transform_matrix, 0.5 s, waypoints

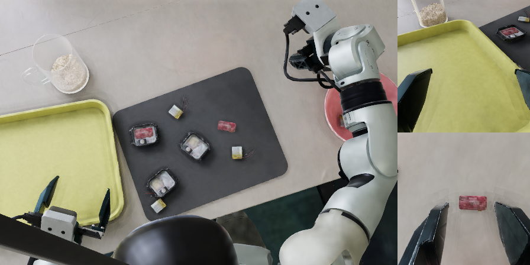R 345 -268 29, 31 27 -91, 42 -90 -12, 42. L 198 153 40, 85 -42 -31, -45 -89 -5, 82. Camera 78 -18 946, 18 -4 -98, -23 -97 0
right matrix: 0.854 0.420 0.308 0.345 0.345 -0.899 0.268 -0.268 0.390 -0.123 -0.913 0.029; gripper: 0.042
left matrix: 0.258 -0.455 0.852 0.198 -0.184 -0.889 -0.419 0.153 0.948 -0.049 -0.313 0.040; gripper: 0.082

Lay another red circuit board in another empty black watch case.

right matrix: 0.851 0.427 0.307 0.346 0.354 -0.897 0.267 -0.268 0.389 -0.118 -0.914 0.009; gripper: 0.043
